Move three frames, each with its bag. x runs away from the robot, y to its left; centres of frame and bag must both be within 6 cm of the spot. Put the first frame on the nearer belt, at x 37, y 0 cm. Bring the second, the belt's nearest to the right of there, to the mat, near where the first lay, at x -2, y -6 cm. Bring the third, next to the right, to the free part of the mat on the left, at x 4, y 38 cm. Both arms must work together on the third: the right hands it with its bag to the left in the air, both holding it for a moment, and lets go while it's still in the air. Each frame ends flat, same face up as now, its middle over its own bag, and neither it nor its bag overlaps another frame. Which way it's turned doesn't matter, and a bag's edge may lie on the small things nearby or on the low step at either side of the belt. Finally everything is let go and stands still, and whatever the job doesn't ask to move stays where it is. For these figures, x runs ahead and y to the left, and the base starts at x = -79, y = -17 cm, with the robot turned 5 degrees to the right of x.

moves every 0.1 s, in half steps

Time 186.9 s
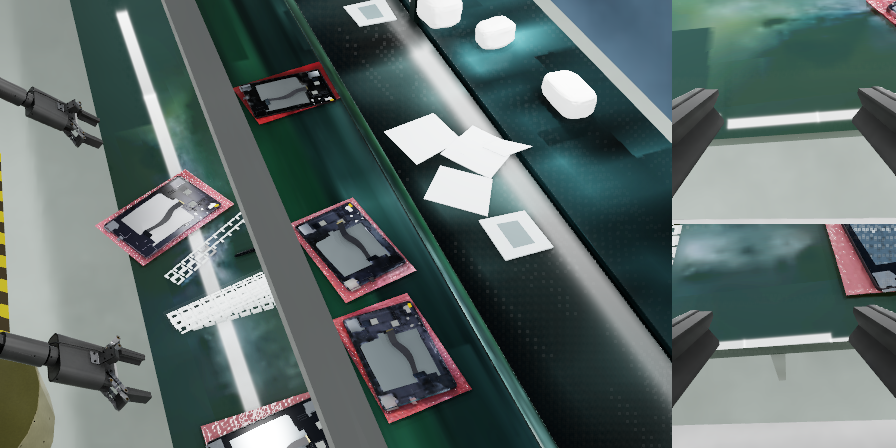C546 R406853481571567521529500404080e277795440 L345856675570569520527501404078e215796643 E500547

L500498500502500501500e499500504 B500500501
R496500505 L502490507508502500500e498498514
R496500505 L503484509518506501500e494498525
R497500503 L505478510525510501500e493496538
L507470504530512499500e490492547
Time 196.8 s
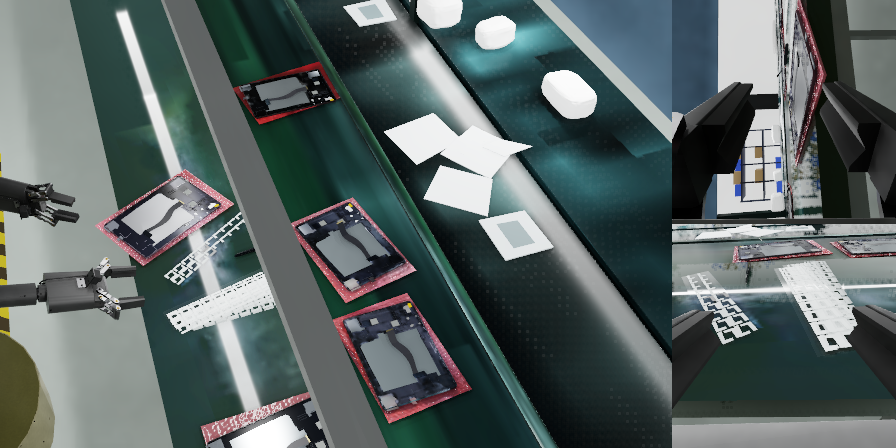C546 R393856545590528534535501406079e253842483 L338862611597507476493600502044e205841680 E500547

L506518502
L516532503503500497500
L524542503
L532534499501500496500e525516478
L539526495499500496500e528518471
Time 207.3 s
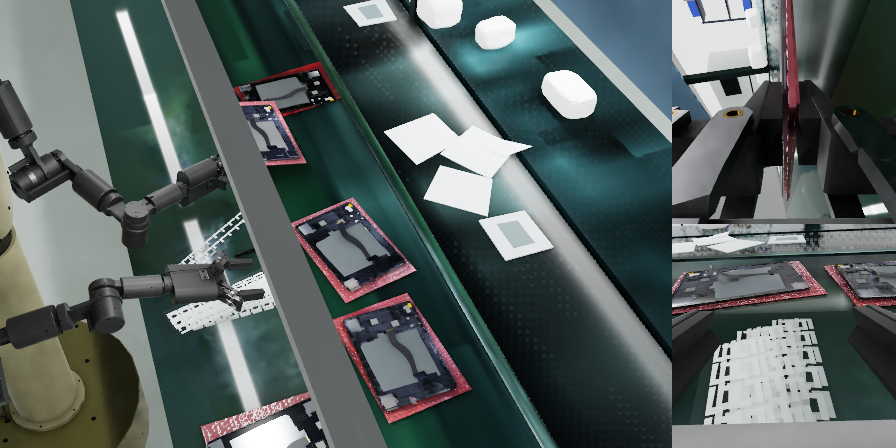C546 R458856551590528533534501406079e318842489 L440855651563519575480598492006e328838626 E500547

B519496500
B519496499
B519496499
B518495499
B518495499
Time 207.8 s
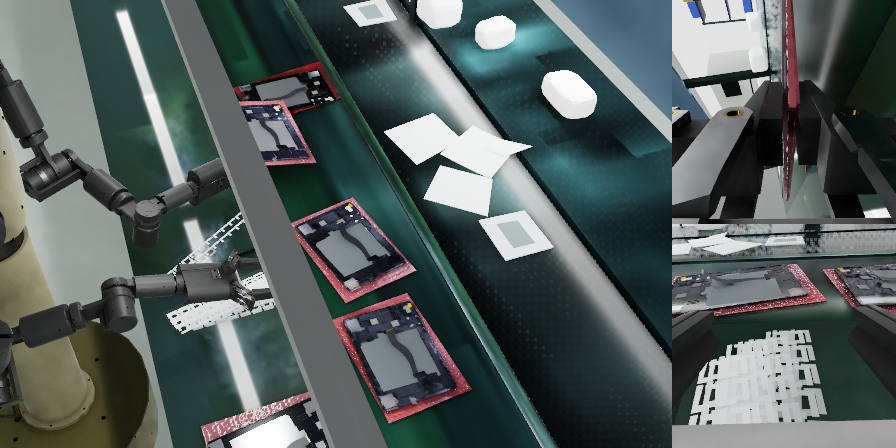C546 R464856551590528533534501406079e324842489 L446855651563519575480598492006e335838626 E500547

B518495500
B518496500
B518496499
B518496499
B518496500
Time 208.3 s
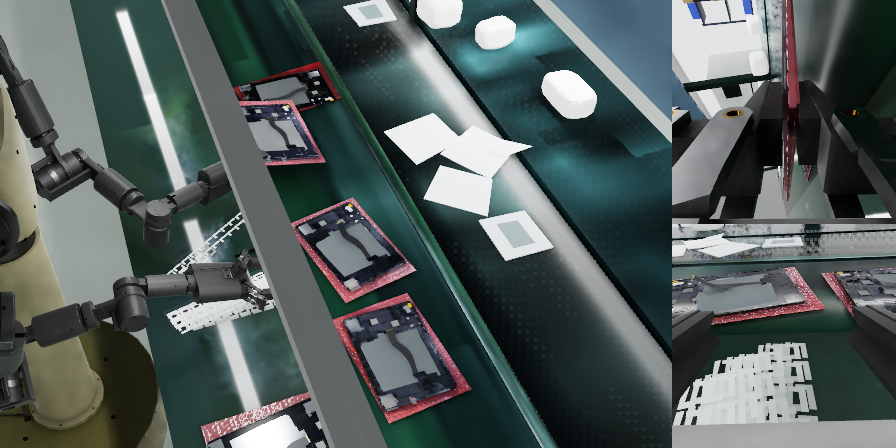C546 R470856551590528533534501406079e330842490 L453855652563519575480598492006e341838627 E500547

B518495500
B519495499
B519495499
B519496499
B518496500
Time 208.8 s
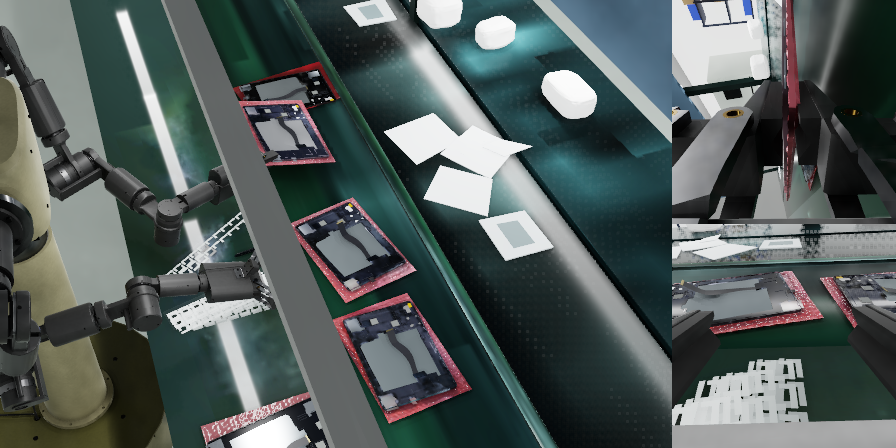C546 R477856552590528533534501406079e336842490 L459855652563519575480598492006e347838627 E500547

B518496500
B518496499
B518496499
B518495499
B518495499
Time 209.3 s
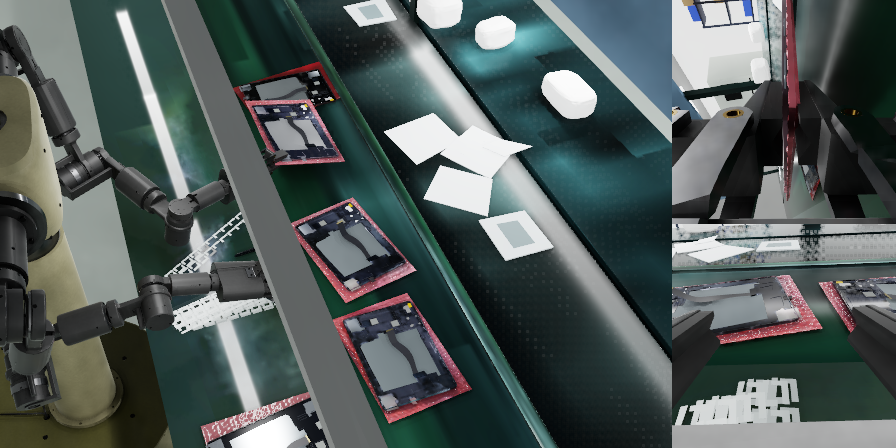C546 R483856552590528533534501406079e342842491 L465855652563519575480598492006e353838628 E500547

B518495499
B519496500
B519496500
B519496499
B518496499
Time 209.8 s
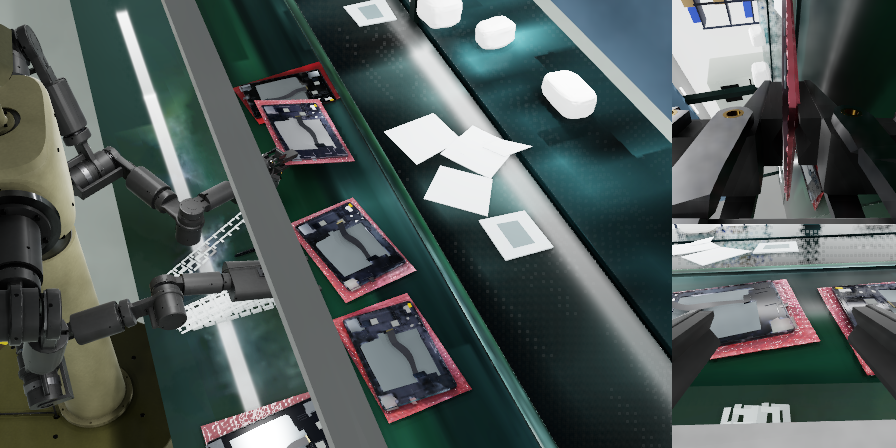C546 R489856553590528533534501406079e349842491 L472855653563519575480598492006e360838628 E500547

B518495499
B518495500
B518495500
B518496499
B513497499
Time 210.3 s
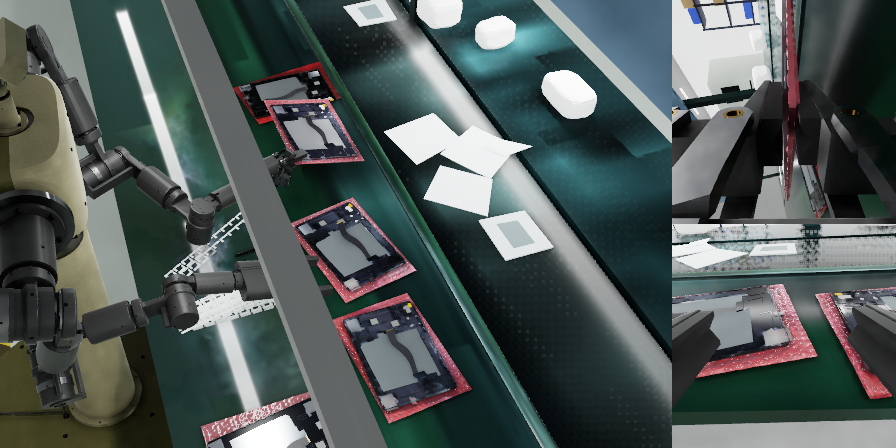C546 R495856553590528533534501406079e354842492 L478855653563519575480598492006e366838629 E500547

B509498500
hold
hold
hold
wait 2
L512502489499500504494
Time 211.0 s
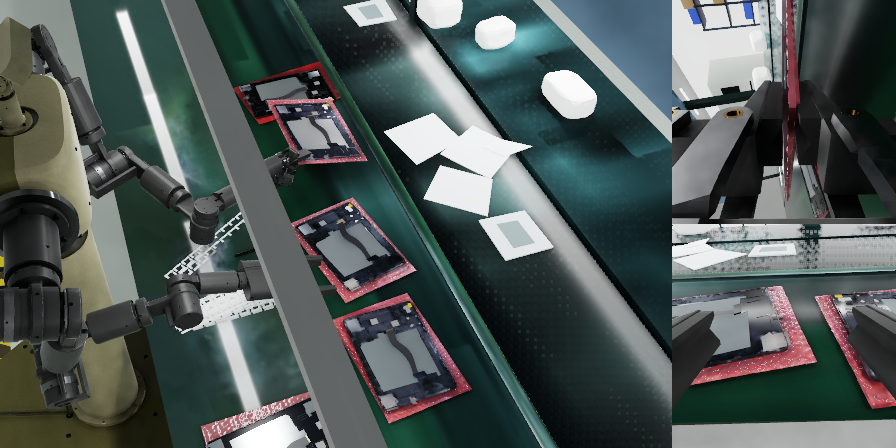C546 R497856553590528533534501406079e356843492 L480855653563520575479597492006e368838629 E500547

L521504477498500506494
L526510476497502510494
Re512512481 L524518482498502514494
Re515514477 L515522492497500512494
L508522500498500508494
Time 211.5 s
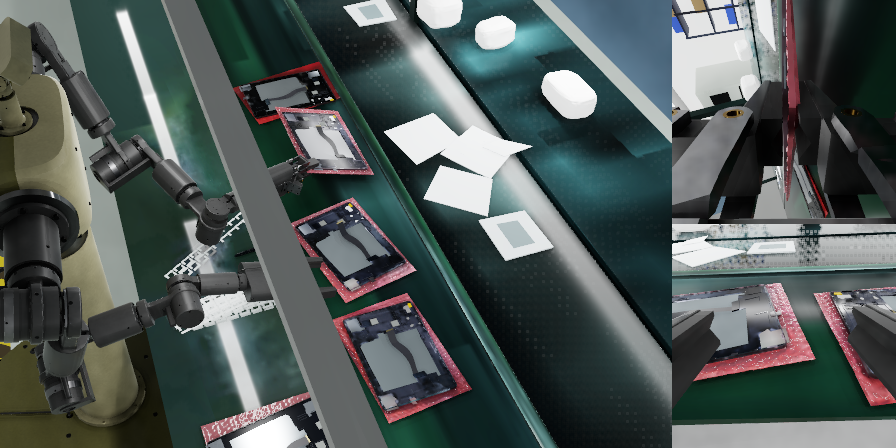C546 R497857553590529532534500406079e358844489 L485859649562528574470595489006e378830629 E500547

L504516501498500506494
L502510501
Re517514476 L502504501499500502514
Re519516472 L502500501
L504496501498500501513
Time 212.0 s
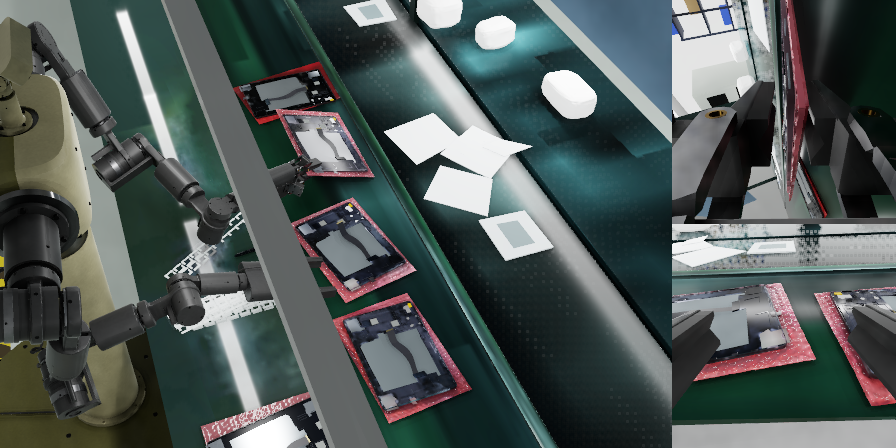C546 R497857553590529532534501406079e360845487 L485860649561530574467594489018e379829630 E500547

L504494501498500501505
L499498498493500502509
R500502500e517512476 L495504494486500504508
R495502509e518510482 L492508491481498507512
R491502516496500501500 L490510491479498508508
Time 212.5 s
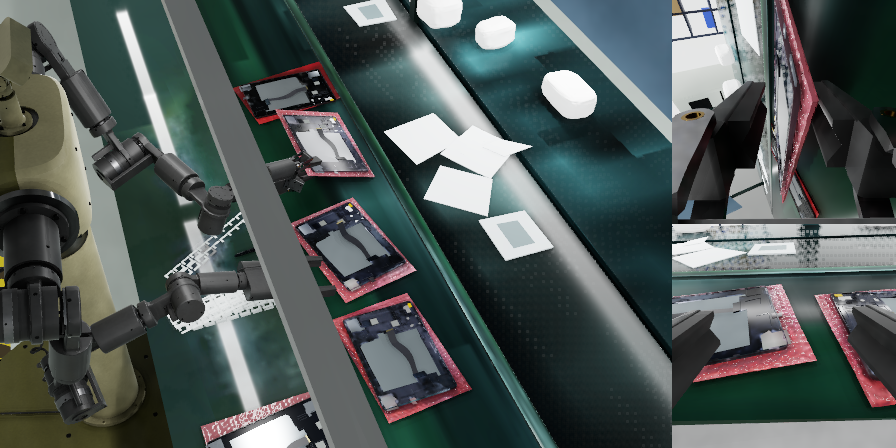C546 R496857554590529532534500406079e362846485 L485860647559540570463591479030e379830630 E500547

R483504528498500506500 L489512488480498505509
R480506540500500508500e506494521 L486516485483498501506
R479506544497500510500e513494520 L482524482488496499500
R479504542496500507500 L479530479489494495500e495506503
R477502543498502508500 L478526477493496494500
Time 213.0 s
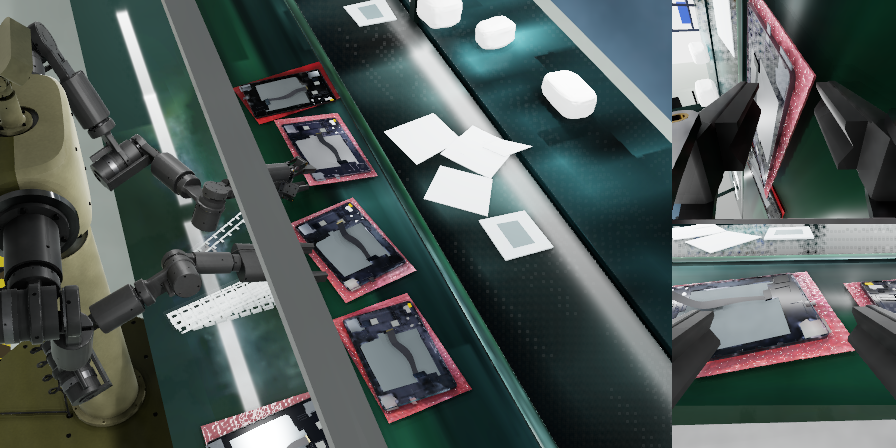C546 R491858565588536532534499406079e362843493 L480865643558548566465587466037e377831630 E500547

R477502543498502508500e515492521 L478520477495496494500
R478504541498502508500e528500510 L478512475495498496500
R481504538496502507500 L479504473
R484512533498502506500 L494488477485506496500
R489520524499502504500e528506496 L508474481473510492500
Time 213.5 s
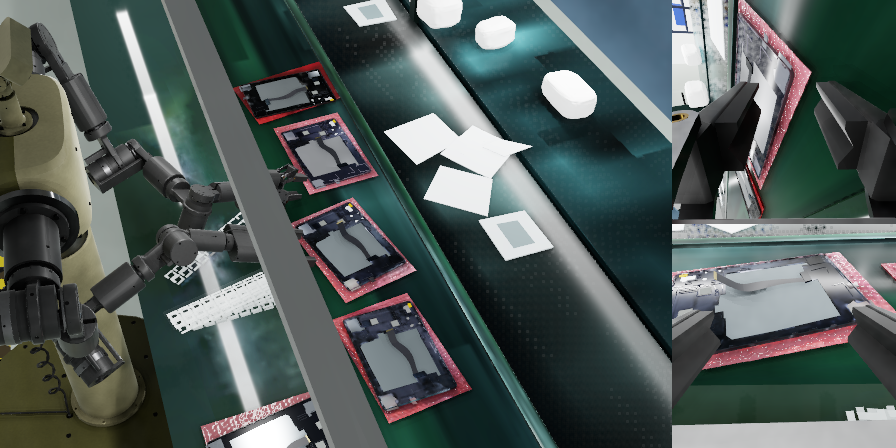C546 R484861577584544531534501406079e365840499 L476864636561552560468585458037e374834630 E500547

R495524509e532514482 L517470490469512491509
R501526496 L524466495467514491509
R502518492 L515480498479508494506
R504510493e537518473 L506492500490502497500
R504504493e536516475
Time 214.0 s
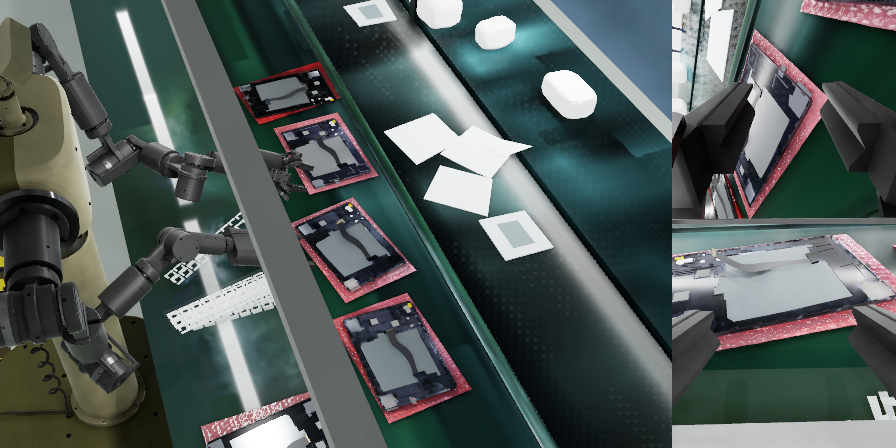C546 R484866578584545531534500406079e371842495 L480858635568558545470578445044e373836636 E500547

R507498492 Le504498509
R504500493 Le504498509
R504500493
R504500493
R501500496
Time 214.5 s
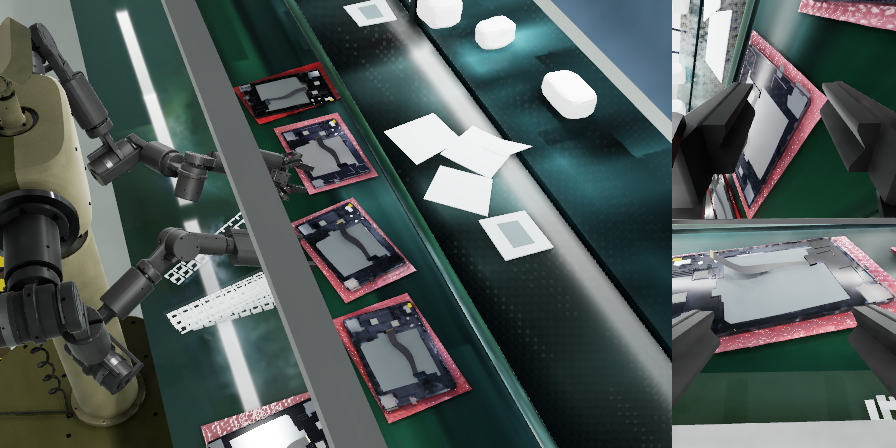C546 R484866578584544530534500406079e372843495 L481858635568558545469578445044e373836637 E500547

hold
hold
hold
L495492496
L490482493
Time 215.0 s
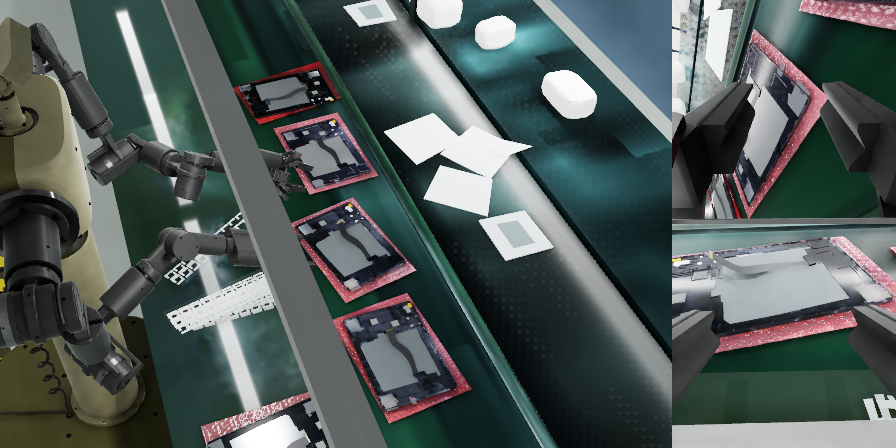C546 R484866578585544530533500406079e372843494 L480857634568559545469578445044e373836637 E500547

L490480493
L490478491
L495488494
Le506498508
Le504498509
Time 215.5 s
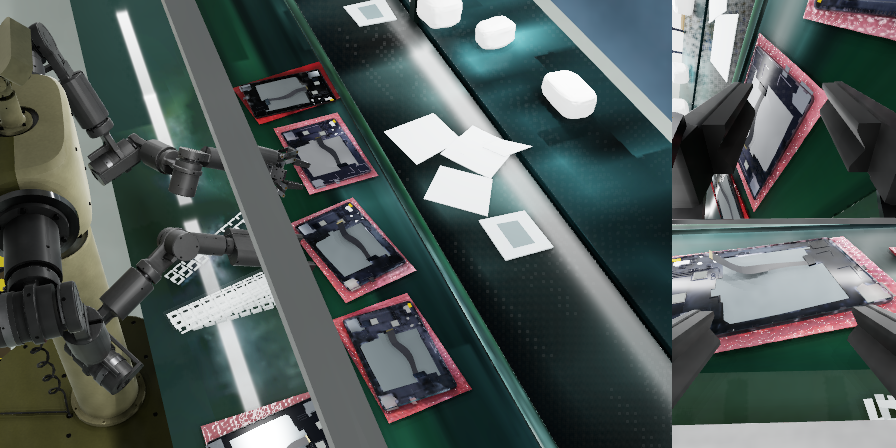C546 R484866578585544530533500406079e372843494 L478853633568558544469578445044e374835637 E500547

hold
hold
hold
R504508493 L504504499492504498500
R508516488501498496500 L511506497485506496500
R509524484502498494500e530522455 L522508496475510493507
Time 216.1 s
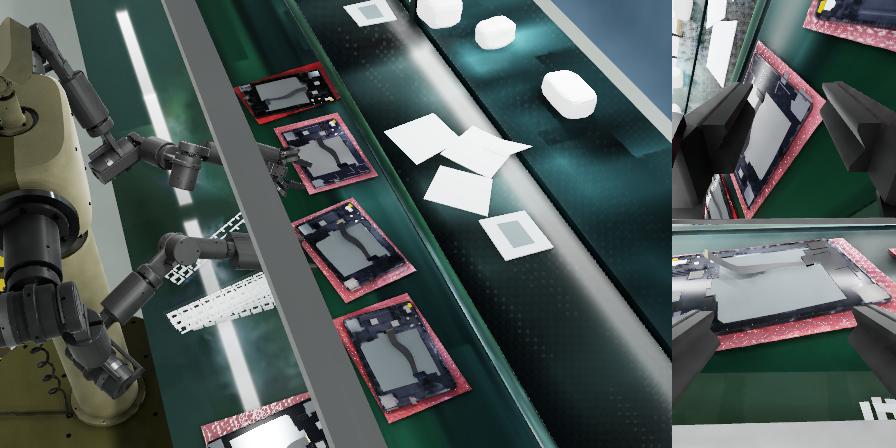C546 R485868576585542531534500406079e373844492 L480853632571560537470574439045e373836640 E500547

R510530480502500494500e535522450 L529512494467514491507
R510524486 L530514496465514490509
R506520495 L528514496465514490506e479512567
R506514500 L529512494465514490508e479508573
R508512502e528504489 L530512496467516491506
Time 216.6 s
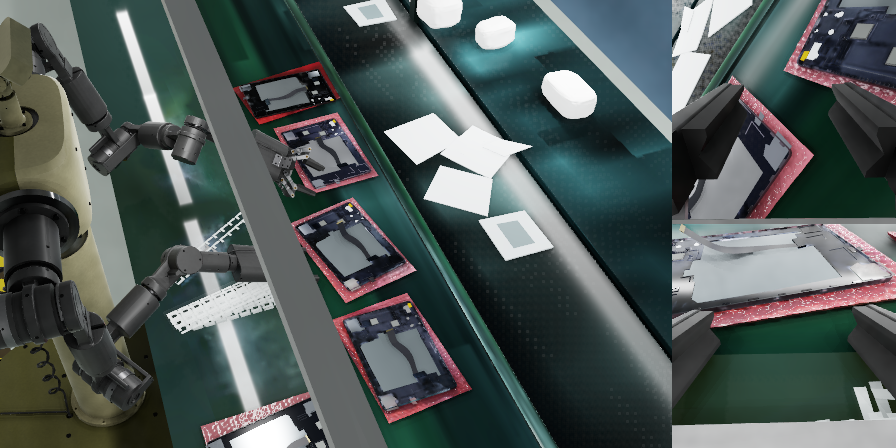C546 R487873574586541531534501406079e378846486 L489857630580560506466553423056e366840655 E500547

R511508505e536502490 L530510496465516490508
R517502505 L528510496465514490506
R520500510 L528512496465514490509
R523502515 L529512494465514490507
R524502517e537492509 L529510494463514489508
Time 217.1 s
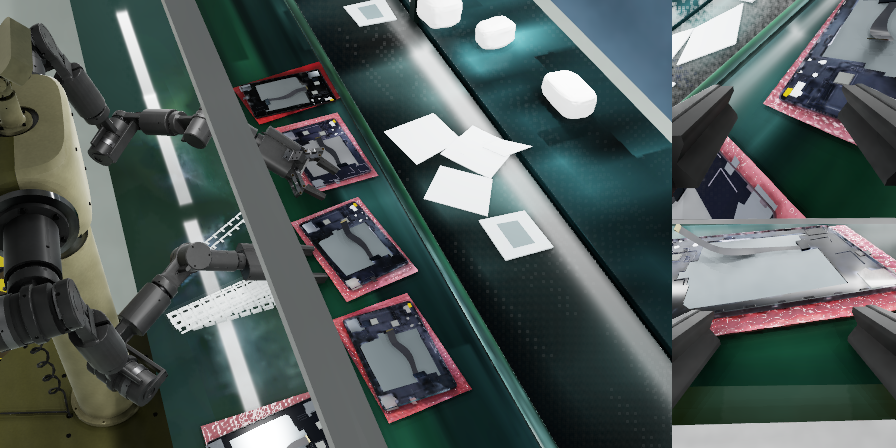C546 R491874577586540531534500406079e385845487 L497860628584548475458529414066e361840669 E500547

R524500517e544492506 L528510496463514489506
R527498516 L528512498465514490508
R526500518 L530508498465514490506e523444588
R526500518 L525508501471510492507e533430587
R526500518e537486511 L519508506479508494505
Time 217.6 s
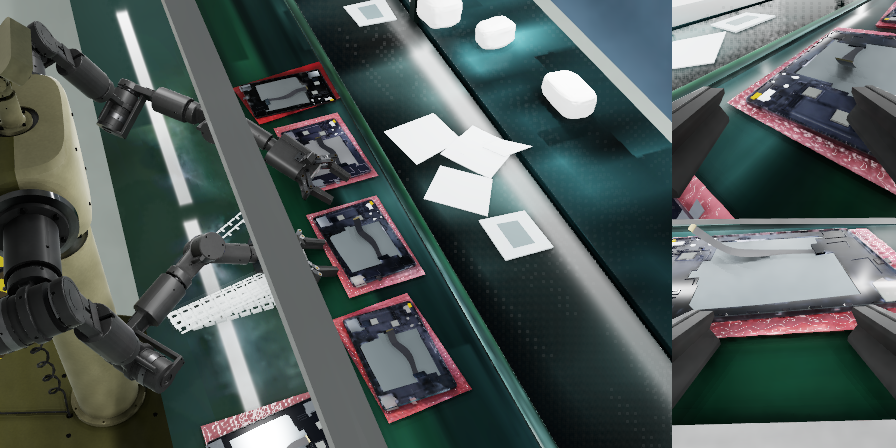C546 R498874582586540531534501406079e393842491 L503863626583530452448507415074e364828687 E500547

R526500518e539486509 L510510501488504497500
R529498517 L508508515
R527498516 L500514500
R527500516 L499516502e517478507
R529500517e536480512 L501512502e512486503
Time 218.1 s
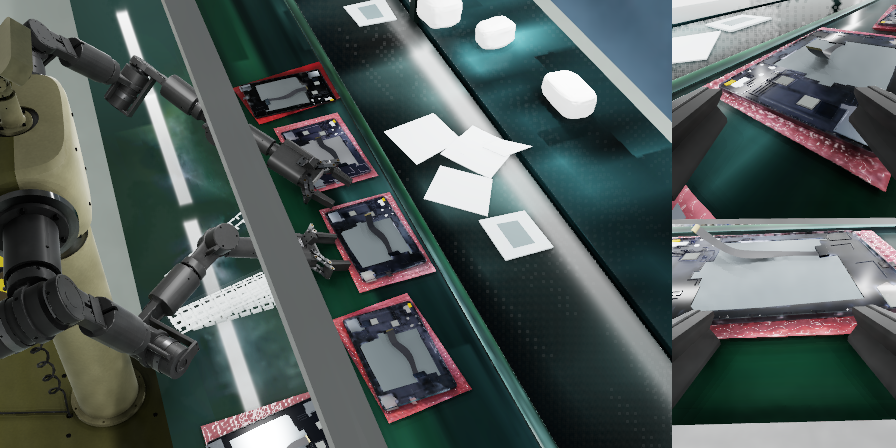C546 R505873586586540531534500406079e401838495 L505866627583528451448505415075e371817694 E500547

R529500517e538478511 L502512501
R529500516 L500514500
R527500516 L500514500
R523500513 L500512500e495516490
R520500512 L500514500e493520490
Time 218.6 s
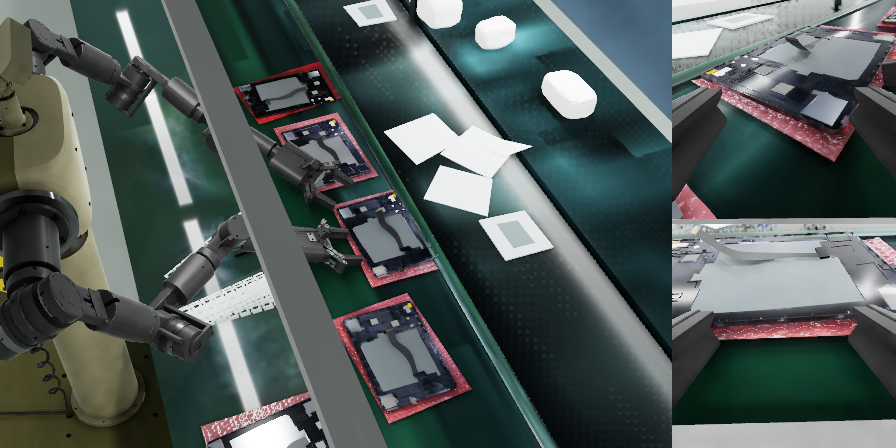C546 R512873590586540531534500406079e408832499 L505869627583527452449505414075e372817693 E500547

R513498506e525486501 L500514500
R506500502e523492494 L500508500
hold
Le495510496
Le495510496
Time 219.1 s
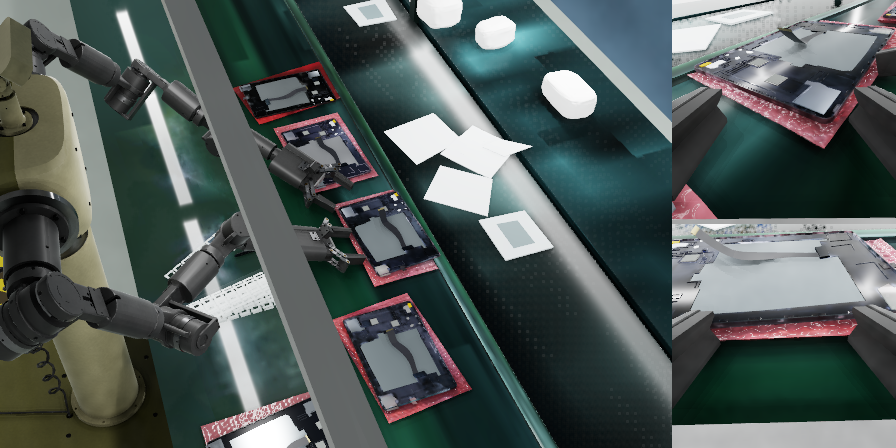C546 R514873591586540531534500406079e410830500 L505870627583527451448505415075e372818692 E500547

hold
hold
hold
hold
R494496498 L499506502
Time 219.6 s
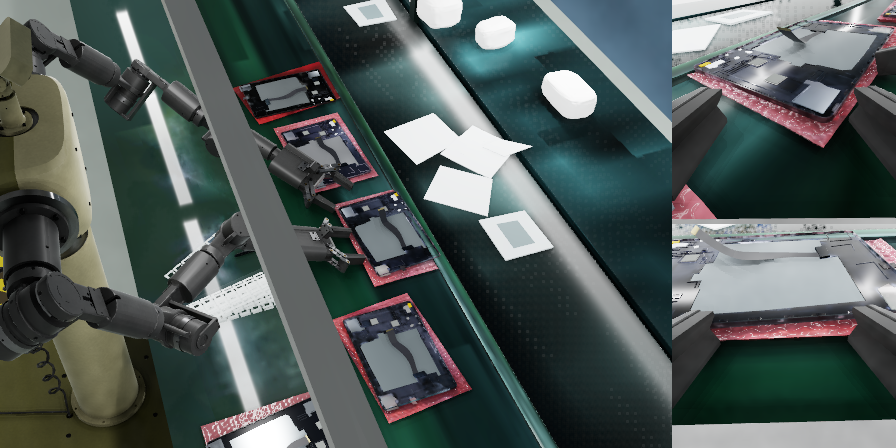C546 R514873590586540531533500406079e410830499 L505870627583527452448505415075e372819692 E500547

R488494497 L499510504
R483490493 L501510502499502502500
R477488491 L503510503
R483480493488492492494 L507504504e500508492
R490472493476482483494e529508458 L509504505e499512489
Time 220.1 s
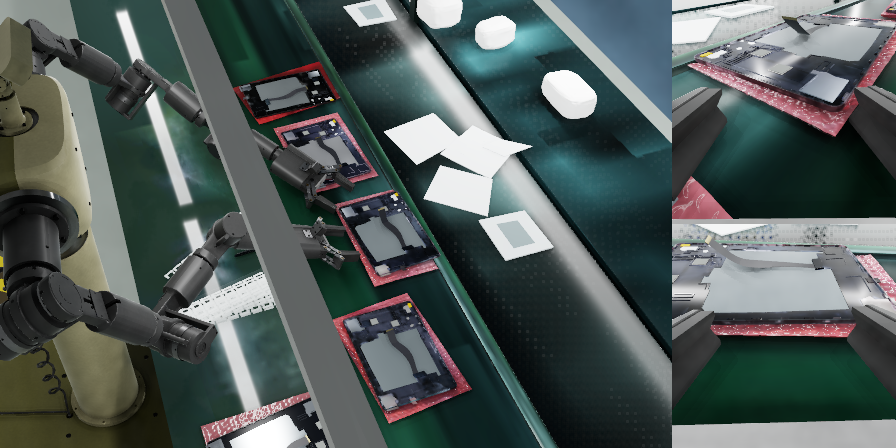C546 R509869589586539532538492408076e411833494 L506872628582528451448504415076e373818691 E500547

R496466491469476479490e542504448 L508504502
R501462488462474474494 L510502503
R503462490463474475492 L510500503
R502468492462472474495 L508500502
R500478492462472474491 L503496503e493512496
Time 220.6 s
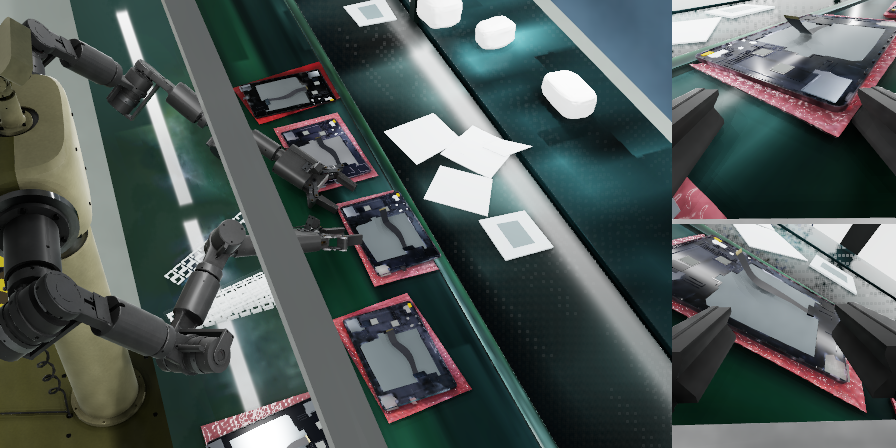C546 R509860587585532542553451431063e422832481 L507872629582528450448504415078e375817690 E500547

R500488492462472474495 L499492502e486516498
R503492490462472474491 L499486502
R503492490462472474495 L501482502
R500494492462474474491 L502478501
R500492492462474474495 L502474501
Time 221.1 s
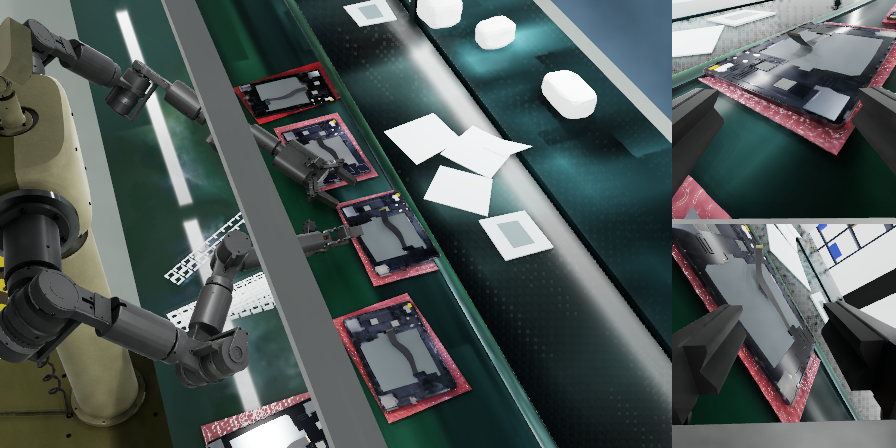C546 R509857585579529553550418471049e434825469 L508868629582528451448505415078e373818691 E500547

R500492492462472474491 L503474503
R503492490462472474495 L503474503e496500507
R502492492467476478492e532462470 L505472504e496498505
R502494494470478481500e526466476 L505474504
R499498496484488489500 L505478504
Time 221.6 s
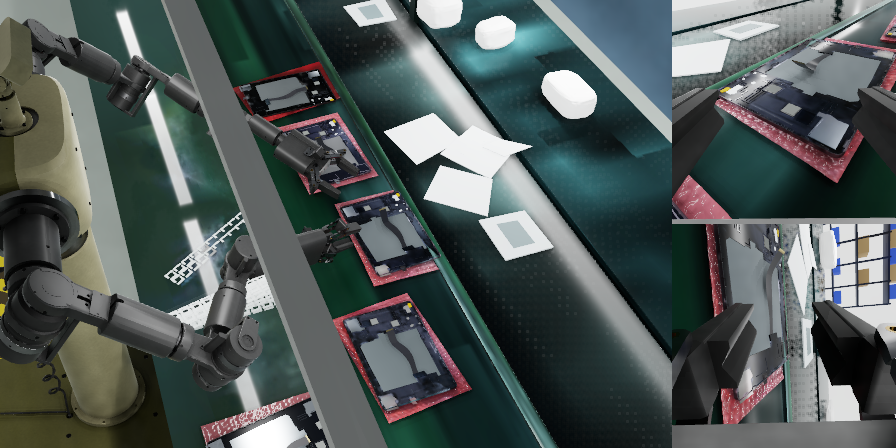C546 R509855583572532561533406509038e443814461 L509860630582528451448504415078e372816693 E500547

R501498498497498497500 L506480502
L504490501
hold
hold
hold
L496506501
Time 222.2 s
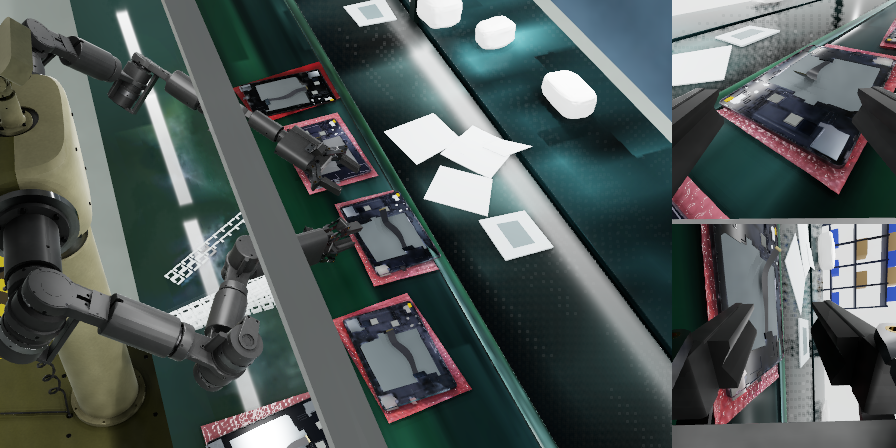C546 R510855583572531561532406510038e444813460 L510858630583528451448505415078e373815694 E500547

L492512500
L485526496
L479536492
L479538494500498500500
L483534495e476538483
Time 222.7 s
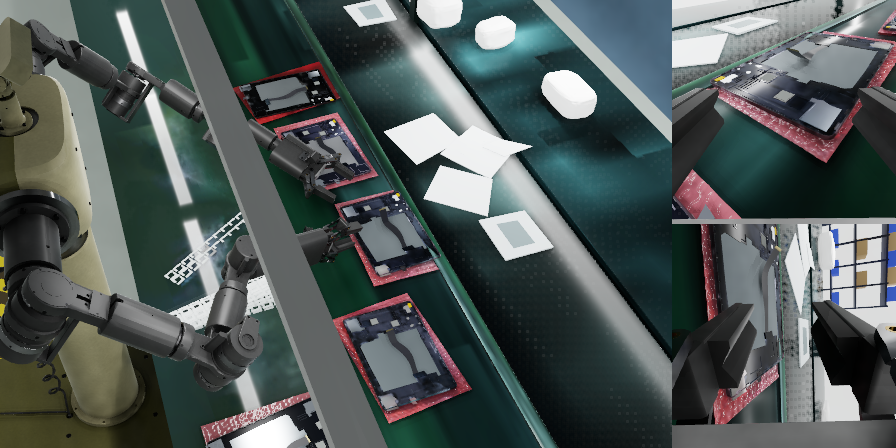C546 R510855583572531561532406510038e444813460 L506865629583528452449504414078e369821692 E500547

L490528497
L496522499
L498514499
L500510500
L500508500
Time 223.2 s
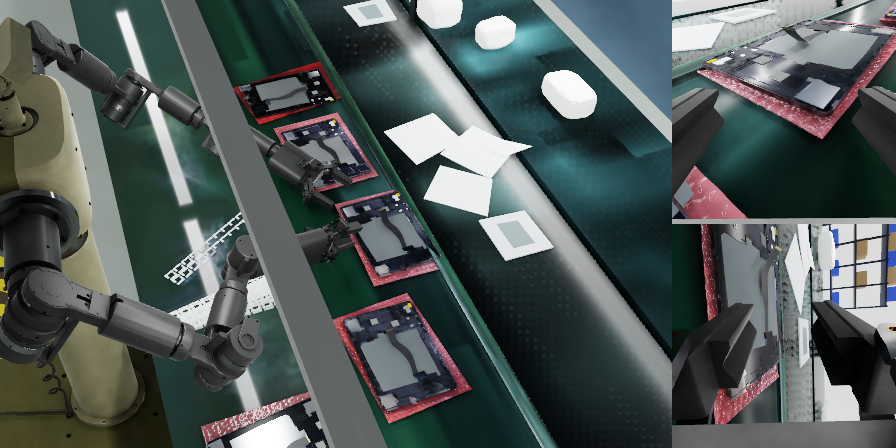C546 R510855583572531561532406510038e444813460 L505869629583528452449504414078e367824690 E500547

hold
hold
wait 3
L504506499
L509510498
L509512496
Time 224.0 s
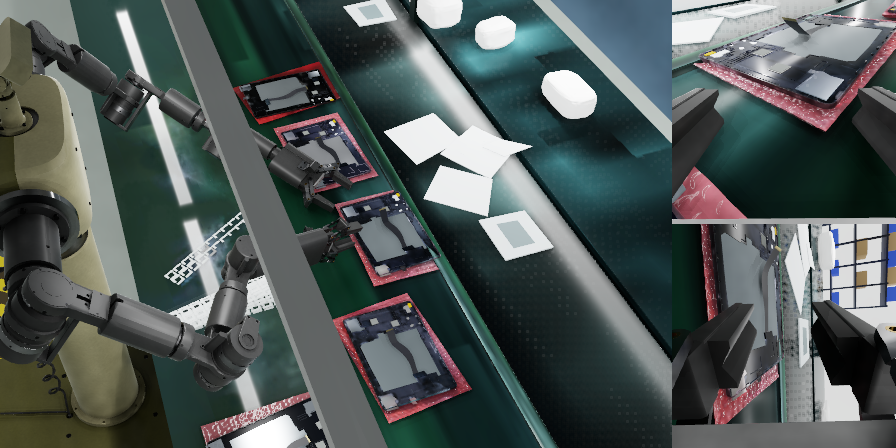C546 R510855583572531561532406510038e444813460 L505872629583528452449504414078e368825688 E500547

L511514499
L508512500
L506506500
L508504502
L510502503
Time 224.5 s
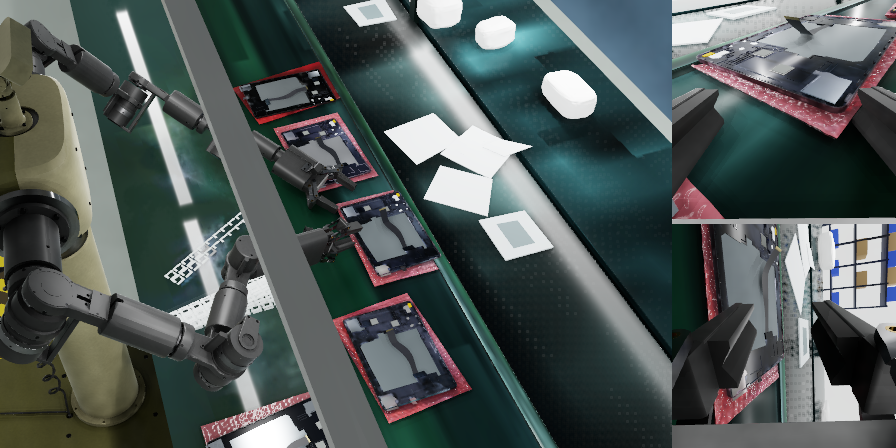C546 R510855583572531562532406510038e444813460 L508872628583527451448504414078e371824686 E500547

L511502505e505504489
L511502505e506506487
L507500504
L503500505
L503494505
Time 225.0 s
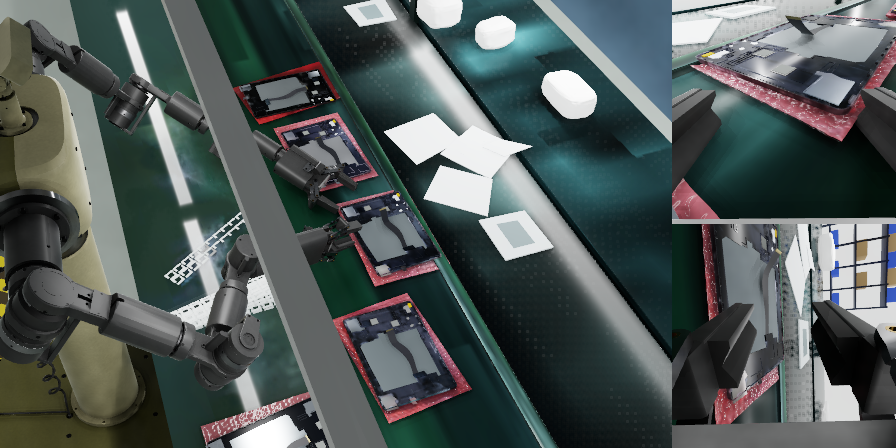C546 R509855584572531562532406510038e444813461 L508873628583528451448504415081e371824685 E500547

L503486503
L503480503
L503476505
L503474505
L505472506
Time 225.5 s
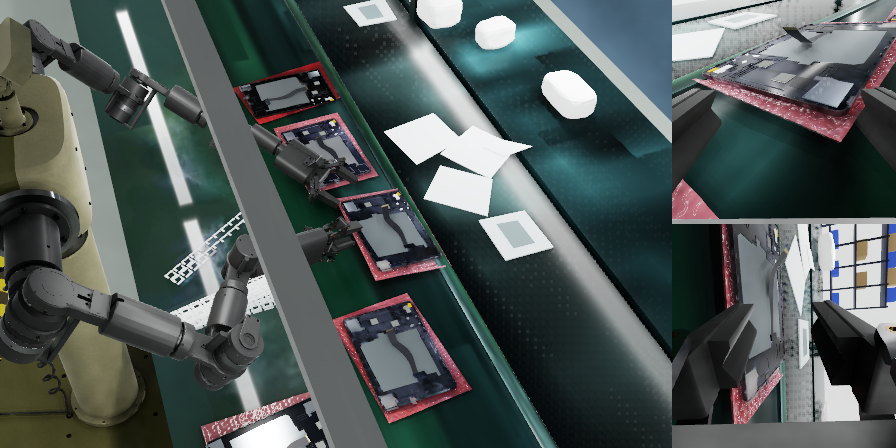C546 R509855584572531562532406510038e444813461 L509867628583528451448505415081e371822688 E500547

L507472506
L507472506
L507472504e500494506
L508474507e503494505
L505482506
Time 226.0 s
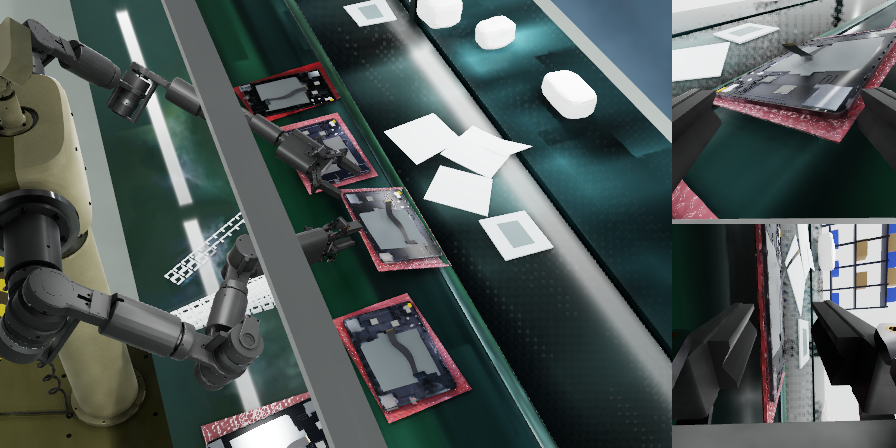C546 R509855584572531562532406510038e444813461 L510860629583528451448504415081e372819690 E500547

L503490503
L503498503
L501502504
L501502504
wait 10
R508504500
R517508499
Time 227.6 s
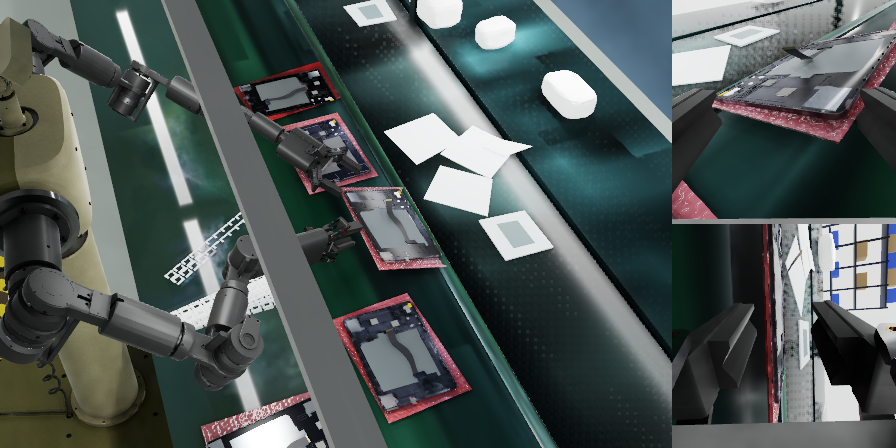C546 R510855584572531562532406511038e444813461 L510858629583528451448504415080e372818691 E500547

R529512508
R537516521
R539516530
R538516534
R532514532501498498500
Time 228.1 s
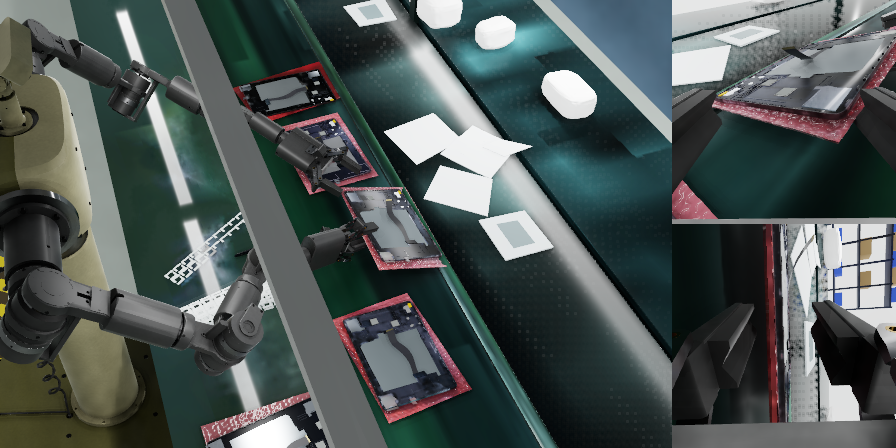C546 R520861589572532562532406511038e443813469 L510858629583528451448504415080e372818691 E500547

R527512529
R514510515501500498480 L489498509
R501506504501500498479 L477496516
R496504499501500498471 L461490528e459506534
R496502499501500498486 L450482535
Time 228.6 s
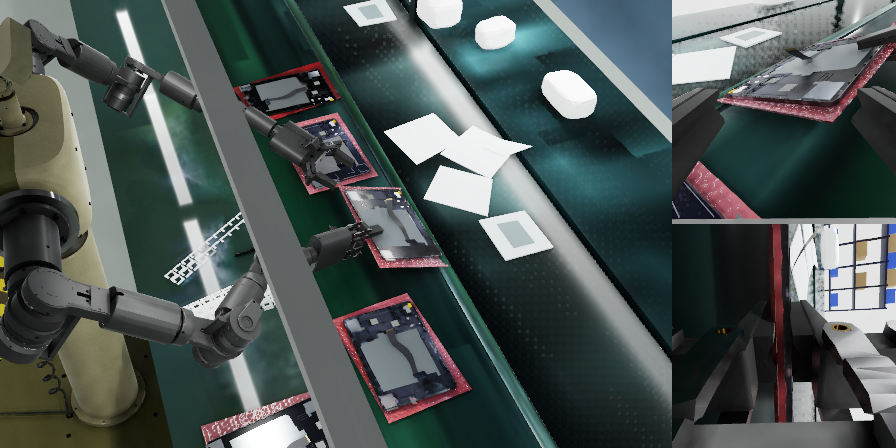C546 R523862591573530562530405511007e442814473 L505855633583527451448504414078e367817697 E500547

R498502499501500498494 L458466538
R498502499501500498494 L468448539
R498502499500500500494 L478430539
L486420540
R494492498 L489418538
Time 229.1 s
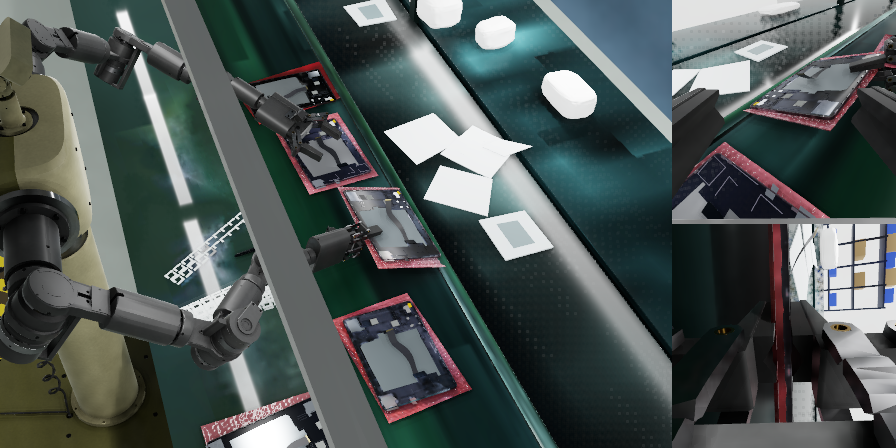C546 R522862591573530562530405510007e441815472 L497839643583528451448504415078e360804711 E500547

R488484497501498498494 L489418538
R483476495501498496494e500508477 L490428535
R478468491501498496494 L491440531
R476468491503498497494 L495464517
R476466491501498496494 L500484508
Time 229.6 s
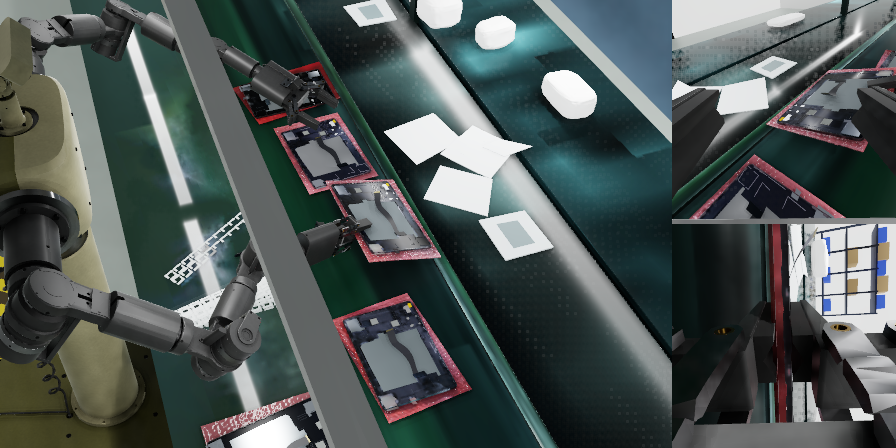C546 R515855590572527564527404510007e442816467 L496823651583528452449506414078e358790718 E500547

R481474492501498496494 L499496502
R487480494 Le499512498
R493490496 Le499512498
L500502500505502497500
hold
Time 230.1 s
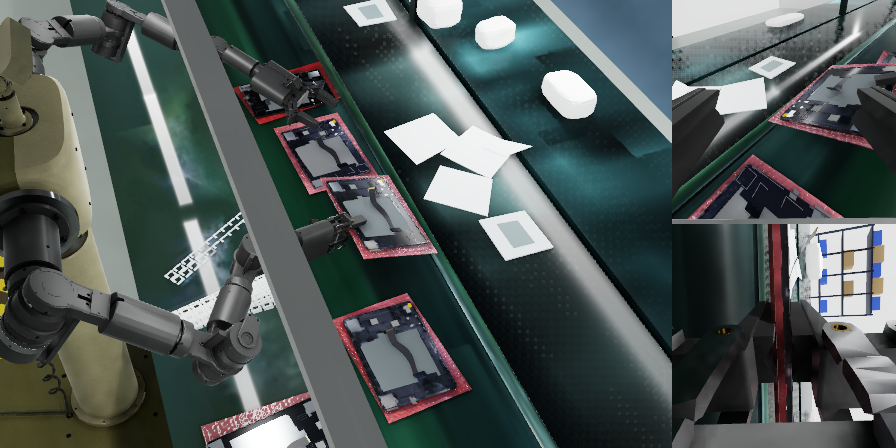C546 R513851589572526565525404510007e443815464 L496823651583528452449505414078e357791718 E500547

hold
hold
hold
R481502507500494500494
R463502512500488500494
